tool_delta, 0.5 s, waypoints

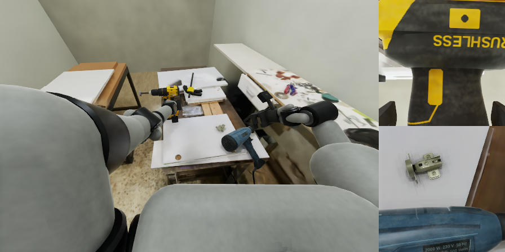R 316 404 430, -32 71 63, 89 -1 46, 89. L -113 522 684, -17 55 82, -98 0 -20, 60. Base. Camera 639, 1 73 68, 100 -1 0

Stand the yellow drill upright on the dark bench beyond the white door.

R501499499501500500499 L516496511501500500459 B500500500
